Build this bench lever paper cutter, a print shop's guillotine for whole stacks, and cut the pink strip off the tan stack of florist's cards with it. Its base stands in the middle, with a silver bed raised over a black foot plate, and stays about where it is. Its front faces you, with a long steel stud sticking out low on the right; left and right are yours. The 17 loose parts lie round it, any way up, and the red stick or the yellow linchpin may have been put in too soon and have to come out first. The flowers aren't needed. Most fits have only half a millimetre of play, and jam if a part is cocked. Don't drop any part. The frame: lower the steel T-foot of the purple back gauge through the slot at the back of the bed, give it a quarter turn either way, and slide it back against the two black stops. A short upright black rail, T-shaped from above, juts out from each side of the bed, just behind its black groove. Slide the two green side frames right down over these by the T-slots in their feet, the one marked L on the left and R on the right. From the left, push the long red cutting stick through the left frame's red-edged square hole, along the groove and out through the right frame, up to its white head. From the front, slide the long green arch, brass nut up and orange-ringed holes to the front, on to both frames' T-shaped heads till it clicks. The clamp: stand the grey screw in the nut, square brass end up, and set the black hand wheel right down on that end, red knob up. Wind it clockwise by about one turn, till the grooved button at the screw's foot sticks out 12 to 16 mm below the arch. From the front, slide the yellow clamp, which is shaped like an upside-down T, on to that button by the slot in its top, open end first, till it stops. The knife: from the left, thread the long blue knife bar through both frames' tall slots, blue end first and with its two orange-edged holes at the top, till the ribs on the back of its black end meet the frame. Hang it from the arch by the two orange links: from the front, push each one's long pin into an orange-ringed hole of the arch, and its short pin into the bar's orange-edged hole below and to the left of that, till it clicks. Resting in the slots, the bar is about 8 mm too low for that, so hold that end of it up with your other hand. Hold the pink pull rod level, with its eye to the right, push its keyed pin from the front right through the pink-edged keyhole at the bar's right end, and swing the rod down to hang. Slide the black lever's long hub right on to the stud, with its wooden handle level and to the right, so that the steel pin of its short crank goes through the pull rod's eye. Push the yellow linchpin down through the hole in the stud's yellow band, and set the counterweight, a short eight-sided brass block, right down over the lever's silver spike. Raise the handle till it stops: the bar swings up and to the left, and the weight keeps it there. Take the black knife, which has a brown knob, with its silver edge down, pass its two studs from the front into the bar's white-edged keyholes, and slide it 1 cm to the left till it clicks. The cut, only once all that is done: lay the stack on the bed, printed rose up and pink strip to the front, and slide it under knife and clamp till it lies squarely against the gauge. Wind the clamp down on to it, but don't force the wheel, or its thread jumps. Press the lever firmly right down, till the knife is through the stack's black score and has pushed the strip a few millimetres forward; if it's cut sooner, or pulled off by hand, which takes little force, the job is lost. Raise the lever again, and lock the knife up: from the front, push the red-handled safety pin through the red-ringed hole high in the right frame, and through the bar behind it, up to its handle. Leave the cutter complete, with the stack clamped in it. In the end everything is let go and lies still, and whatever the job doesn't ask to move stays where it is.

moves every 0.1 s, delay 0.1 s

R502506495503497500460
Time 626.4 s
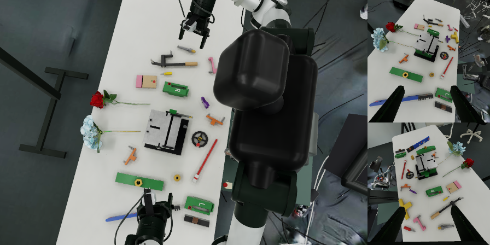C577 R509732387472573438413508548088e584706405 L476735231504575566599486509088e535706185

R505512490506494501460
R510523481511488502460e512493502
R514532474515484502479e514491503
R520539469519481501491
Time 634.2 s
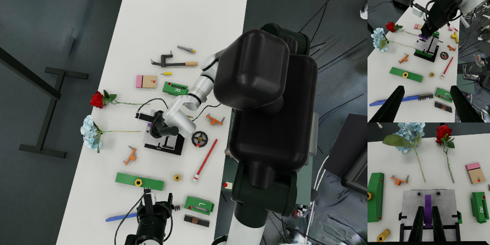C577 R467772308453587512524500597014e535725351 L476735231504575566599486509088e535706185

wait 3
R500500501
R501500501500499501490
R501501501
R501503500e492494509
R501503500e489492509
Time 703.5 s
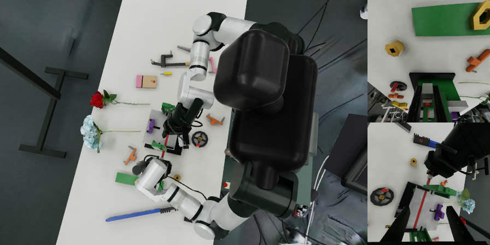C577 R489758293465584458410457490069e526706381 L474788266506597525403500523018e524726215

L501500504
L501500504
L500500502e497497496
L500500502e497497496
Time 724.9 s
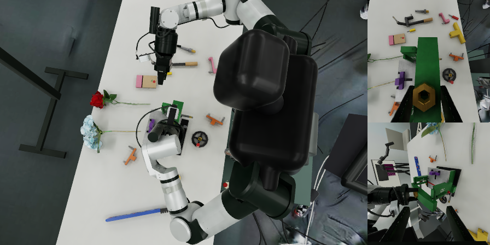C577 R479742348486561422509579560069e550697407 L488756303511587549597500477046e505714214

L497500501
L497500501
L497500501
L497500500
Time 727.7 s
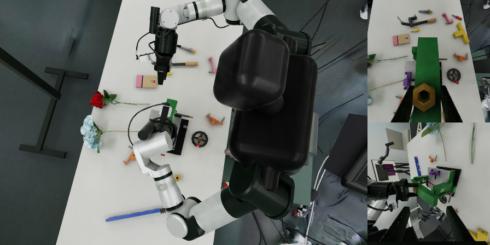C577 R479741348486561422509579560069e550697407 L481756304511586549597500477046e502713218

L497500500
L496500500
L496500501
L496500501
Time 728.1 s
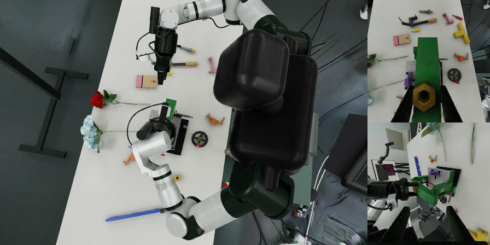C577 R479741348486561422509579560069e550697407 L480756305511586549597500477046e502712218

L497500500
L497500500
L496500500
L496500501
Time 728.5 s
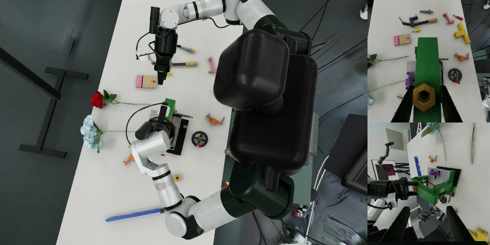C577 R479741348486561422509579560069e550697407 L479756305511586549597500477046e501712219

L496500501
L496501500
L495501500
L500500500
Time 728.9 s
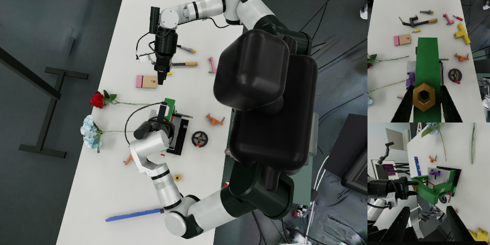C577 R479741348486561422509579560069e550697407 L478756305512586549597500477046e501712219

L500500500500500500490
hold
hold
hold
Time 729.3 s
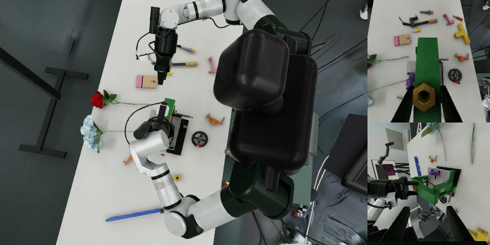C577 R479741348486561422509579560069e550697407 L479756305512586549597500477046e501712219

L500500500
L501499500499500501490
L502499499
L502499499500500502490
L500499500
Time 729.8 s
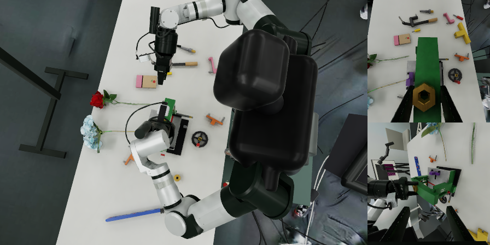C577 R479741348486561422509579560069e550697407 L479756305511587548597500477046e501712219

hold
L498499501
L497499501
L496499501
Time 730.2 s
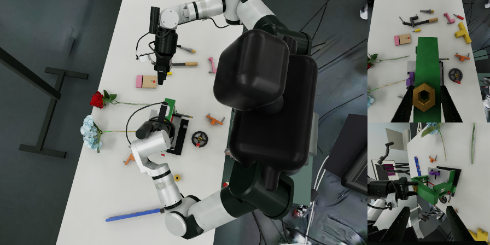C577 R479741348486561422509579560069e550697407 L479756305511587549597501477046e501712219

L496499501
L495499501
L495499501
L494499501
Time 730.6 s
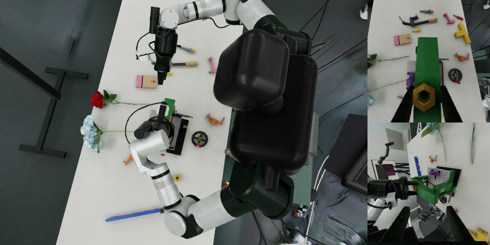C577 R479741348486561422509579560069e550697407 L478756305512587549597500477046e501712219

L493499501
L493499501
L493499501
L493499501
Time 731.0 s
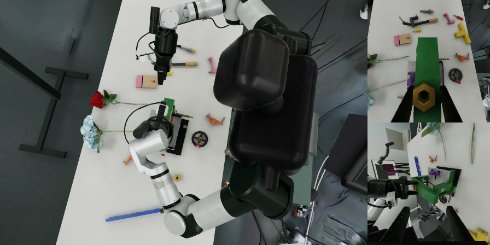C577 R479741348486561422509579560069e550697407 L478756305512587548597500477046e500712220

L492499502
L492499502
L493499501
L495499501
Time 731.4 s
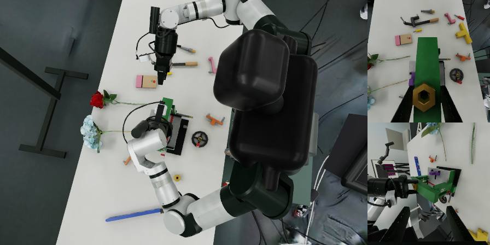C577 R479741348486561422509579560069e550697407 L476756306512587548597500477046e500712220

L496499501
L496499501
L496499501
L496499501
L496499501
L496499501
L496499501
L497500500500500501514
L498500500500500500512
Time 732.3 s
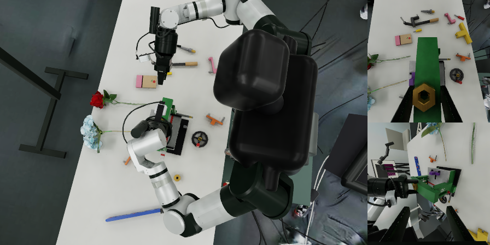C577 R479741348486561422509579560069e550697407 L476756306512587548597500477046e500712221

L498500500500500500510
hold
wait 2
L500494496
L500488493
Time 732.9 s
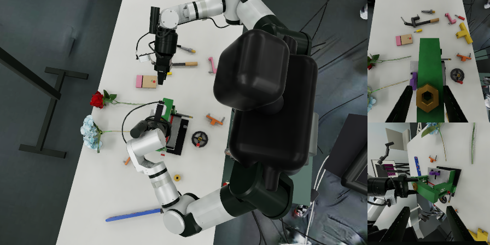C577 R479741348486561422509579560069e550697407 L476755306512587549597500476056e499711220

L497480488
L496475485
L496479487
L497486491
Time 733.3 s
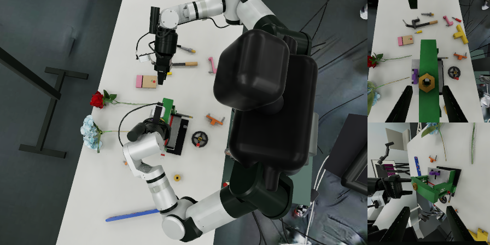C577 R479741348486561422509579560069e550697407 L475747302512586549597500476056e498708217

L499494495
L499498498
hold
hold
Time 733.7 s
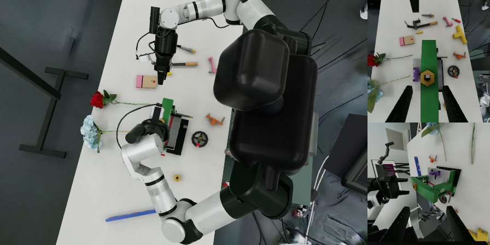C577 R479741348486561422509579560069e550697407 L474745300512587549597500476056e498707216

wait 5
R502506508503501500462
R504512516506502500462
R509523533511504499475
R513532544515505499494
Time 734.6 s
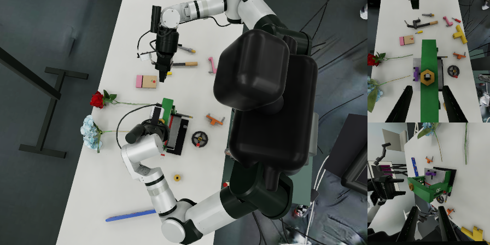C577 R480745352484565426510576565035e552696408 L474745300511587549597500477056e498707216

R516539552517505498500
R517541554518505497500
R517541556518506497500
R517540556518506498500
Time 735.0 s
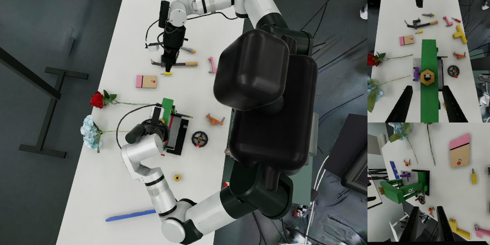C577 R486760373481581445517558580032e558693411 L474745300511587549597500477056e498707216

R518541556518506498500
R518541556518506498500
R518540556518506498500
R518540555518506497500e507511497
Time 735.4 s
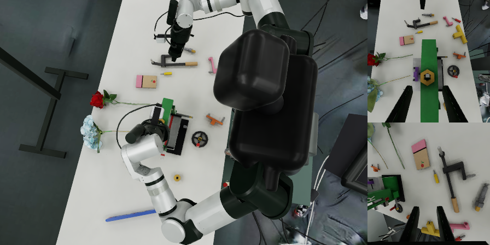C577 R492777395479593469525535590032e563692412 L474745300511587549597500477056e498707216

R518539554518506497500e504515495
R516539549516506498500
R514533542514505498500
R512528535511504498500
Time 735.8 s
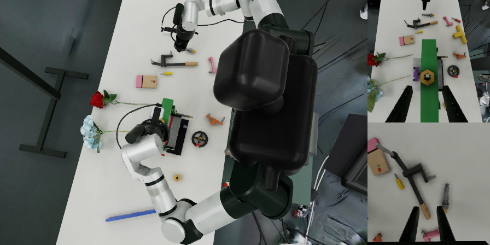C577 R499792418481598496533510594032e564697411 L474745300512587549597500476056e498707216

R506519523508502500500
R504512515505501500500
R501506506
R500502503
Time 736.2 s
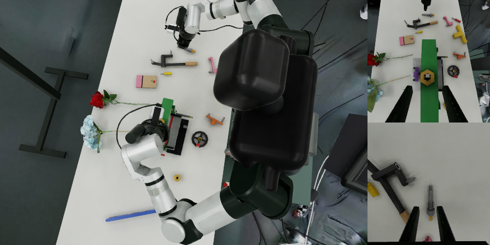C577 R502799427483598506536501593032e563701409 L474745300512587549597500476056e498707216

R498499500
hold
hold
R499510501
R500520503
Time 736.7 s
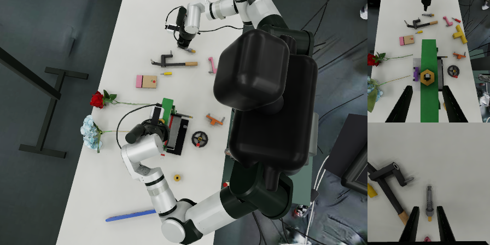C577 R502800427483598507536500593032e562702408 L474745300512587549597500476056e498707216

R499528501
R495529500
R494522498
R495514498
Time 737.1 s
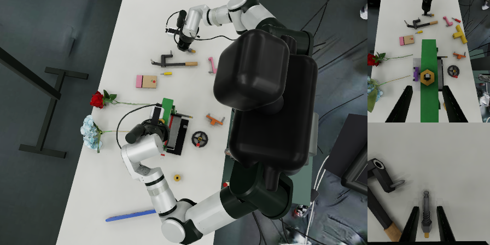C577 R502810429483598507536500593032e557708402 L474745300512587549597500476056e498707216

R497506499
R497502499
R497500500500500501468
R498499500500500501468
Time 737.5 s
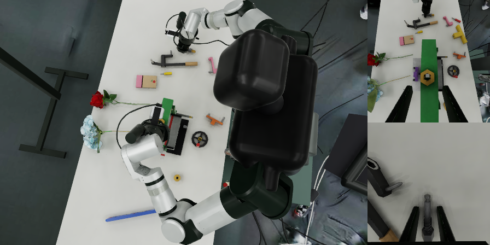C577 R501813428483598506536500593025e554711400 L474745300512587549597500476056e498707216

R498499500500500500482
R499500500501501500489
R499500500501500500489
R500500500500499500489
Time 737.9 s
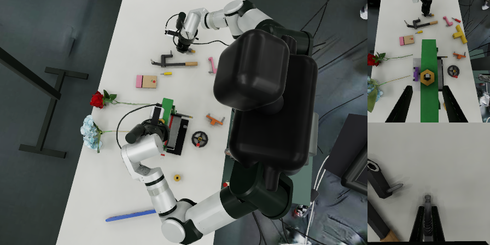C577 R501813428483598507537500593011e555710400 L474745300512587549597500476056e498707216

R501492501
R500484501
R502474502
R505469502
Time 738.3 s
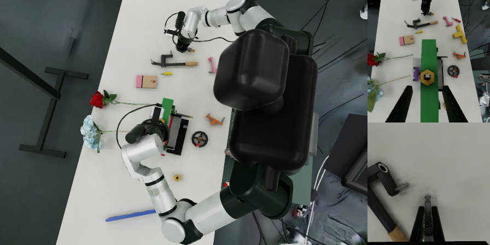C577 R500809427482598506536501593011e557708402 L474745300512587549597500476056e498707216

R505474504
R504481504
R502491502
R501497502
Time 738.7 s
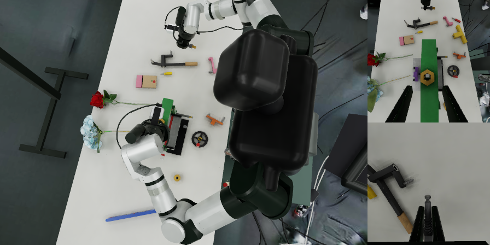C577 R501800427483598507536500593012e562701408 L474745300512587549597500476056e498707216

hold
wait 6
R499495492497502499490
R497490484494504498490
R493480469488507497490
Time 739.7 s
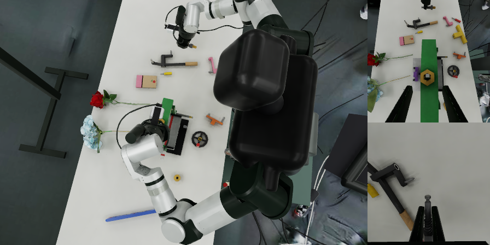C577 R502798426484599504538502592012e562700409 L474745300512587549597500476056e498707216

R491472457483509496490
R488466450481510496490
R488465447480511495490
R488464446479511495490
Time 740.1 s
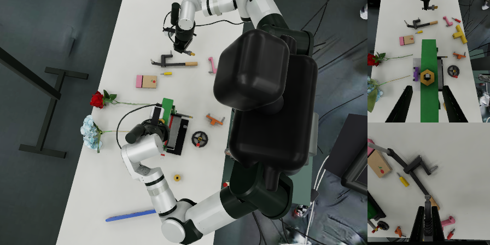C577 R499787408491598482552520583012e561697410 L474745300512587549597500476056e498707216

R488464445479511495490
R489464445480511495490
R489464445480511495490
R489464444479511495490e500510495
